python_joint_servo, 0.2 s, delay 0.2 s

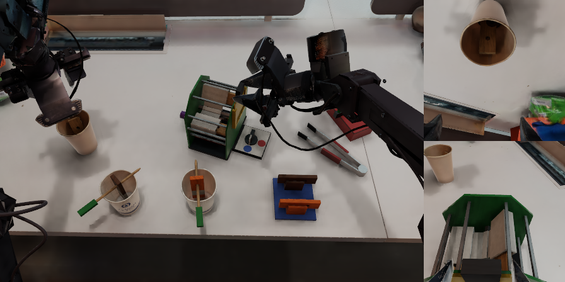R joints 17 121 101 -17 -46 -30, 503 -19 172, 31 85 -43, 94 -34 1, 43. L joints 3 122 137 -83 -11 154, 477 351 210, 32 19 -93, -50 87 0, 59. Camera 8 8 711, 57 5 -82, 4 -100 -4
right.servo_j([0.292, 2.109, 1.770, -0.303, -0.797, -0.526])
right.gripper.move(0.043)
left.servo_j([0.045, 2.134, 2.397, -1.455, -0.188, 2.683])
left.gripper.move(0.059)

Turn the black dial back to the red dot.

right.servo_j([0.217, 2.087, 1.762, -0.440, -0.890, -0.675])
right.gripper.move(0.033)
left.gripper.move(0.060)
